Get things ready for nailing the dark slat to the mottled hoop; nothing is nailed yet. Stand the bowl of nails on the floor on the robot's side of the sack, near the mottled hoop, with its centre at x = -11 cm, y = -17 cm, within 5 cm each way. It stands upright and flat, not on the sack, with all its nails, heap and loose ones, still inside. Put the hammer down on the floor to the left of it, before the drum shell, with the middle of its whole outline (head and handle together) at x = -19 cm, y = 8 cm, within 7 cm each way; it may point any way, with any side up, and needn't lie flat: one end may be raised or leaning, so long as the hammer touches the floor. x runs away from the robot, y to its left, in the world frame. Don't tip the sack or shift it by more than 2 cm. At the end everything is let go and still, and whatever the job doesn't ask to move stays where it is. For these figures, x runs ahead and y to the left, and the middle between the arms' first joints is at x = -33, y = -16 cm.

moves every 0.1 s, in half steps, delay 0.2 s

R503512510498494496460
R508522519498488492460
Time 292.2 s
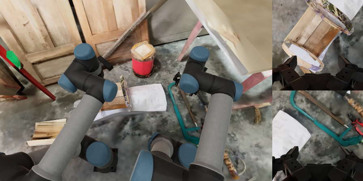C557 R566693374500600502574501432085 L453685377504600508573503431085

R516550539496476484460
R521568552495466478460
R526594572492456472472
R530602579490450469481
R533610584490448467492
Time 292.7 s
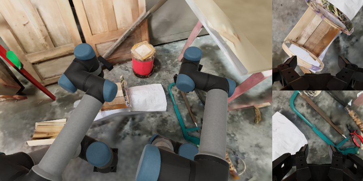C557 R570703384513599501585489448034 L453685377504600508573503431085

R532608583490446464500
R532608583490446464500
R532610583489446465500
R532610583489448465500
R532610583490448467500
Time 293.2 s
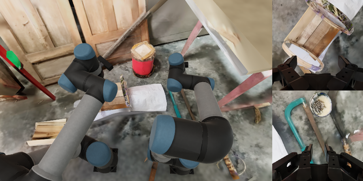C557 R577727404539592506592462487026 L453685377504600508573503431085

R527600574490452469500
R525590566491456473500
R517566545493468479500
R512548532494476485500
R504526512496490493500
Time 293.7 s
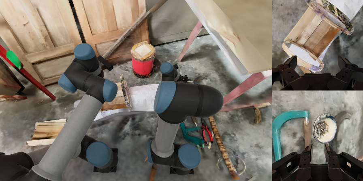C557 R584747421555582518579442521026 L453685377504600508573503431085

R501514502496496497500
R498504496
R498502496
R498502496
R498504496
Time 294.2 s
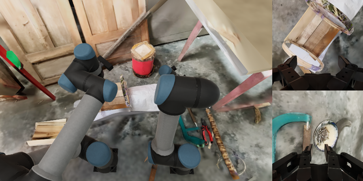C557 R584750423557580519576440525026 L453685377504600508573503431085

R499502498
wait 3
R502512504
R504522507
R507540514
R510546519
R515546519
R517538516
R519530510
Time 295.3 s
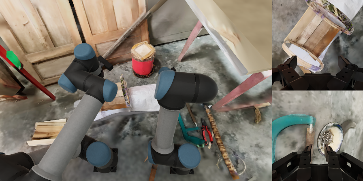C557 R586758425557580518576440526026 L453685377504600508573503431085

R518526509
R513516507501498502474
R507508505501498502474
R504502503500500500474
R503500501500502500488
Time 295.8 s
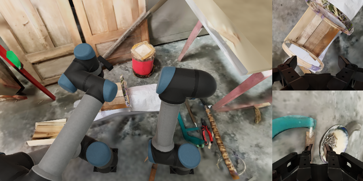C557 R589763427556580519576441526011 L453685377504600508573503431085

R502500499500500500494
R500500500500500500494
R500488500500500500494
R500472500
R495448496
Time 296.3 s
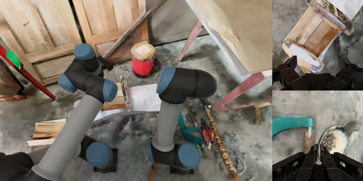C557 R589763427557580519576440526005 L453685377504600508573503431085

R492430493
R488434490
R490446489
R493472495
R497484499
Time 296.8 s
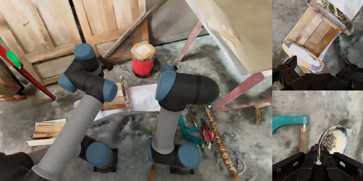C557 R587751425556581519576441526005 L453685377504600508573503431085

R501496502
R501494502
R501494502
R501494502
R501496502
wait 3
R495498487
R488498473
R476498441500496500495
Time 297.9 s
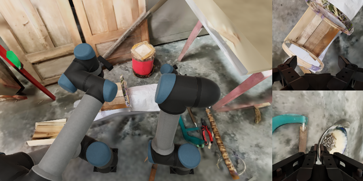C557 R587749424557580519576440526005 L453685377504600508573503431085

R466500418
R454500386500494500495
R446500372500494500495
R443500361500494500495
R443500361500494500495
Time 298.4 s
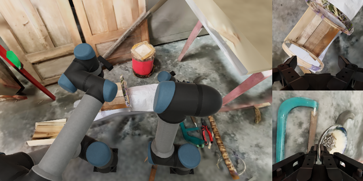C557 R579749405556580521575440528005 L453685377504600508573503431085

R443500361500494500495
R443500361500494500495
R438500361500492500495
R433502364500492500495
R416502375498486501495
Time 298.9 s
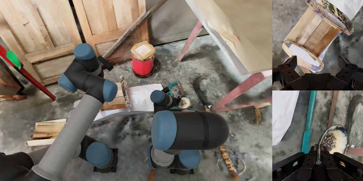C557 R566748374555580524574440531005 L453685377504600508573503431085

R404504386498484501495
R384506407498476501495
R372510425499472498495
R370516442499462498495
R374520449499458498495
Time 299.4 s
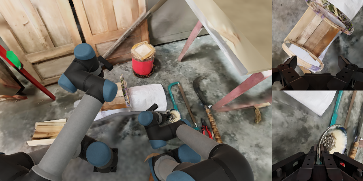C557 R543749350550580532569441542005 L453685377504600508573503431085

R379524455500452500495
R379526459500450500495
R398530465500454500495
R414534470499460498495
R452542482499476498495
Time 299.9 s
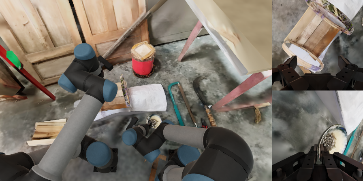C557 R515754340536580548549440563005 L453685377504600508573503431085

R477548492499488498495
R499542498
R501532497
R503516496497500499523
R503510496497500499523
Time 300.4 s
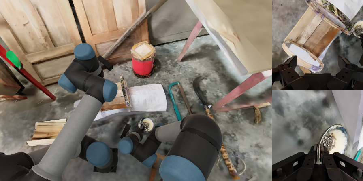C557 R508762338531580552542440568005 L453685377504600508573503431085

R503504496499500498523
R502504499499500498513
hold
R502504499
hold
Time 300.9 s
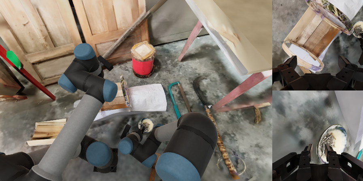C557 R508763338531580551542440568028 L453685377504600508573503431085

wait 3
R497486490
R492472480
R501444459
R514428445
R527430423495478494528
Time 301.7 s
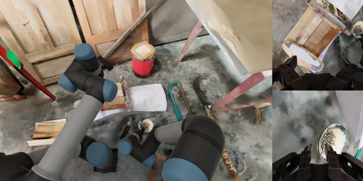C557 R508759335532580550541440569028 L453685377504600508573503431085

R529448408488458486528
R524476404480438479528
R520492408478432475516
R517504412474428473500
R517506412474426473500
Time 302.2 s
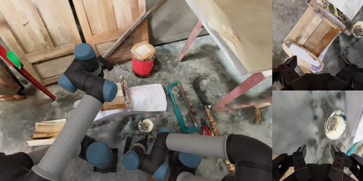C557 R514749315525582551510445583056 L453685377504600508573503431085

R517506412474428473500
R517506412475426475500
R518506409476426472500
R516506410474426473500
R516506410476428472500
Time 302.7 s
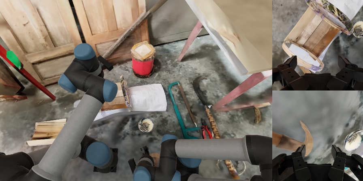C557 R518750296515588546451466581056 L453685377504600508573503431085

R517504412475428475500
R515502417476432476500
R514502423477436478500
R509500443484454483500
R505500459489466488500
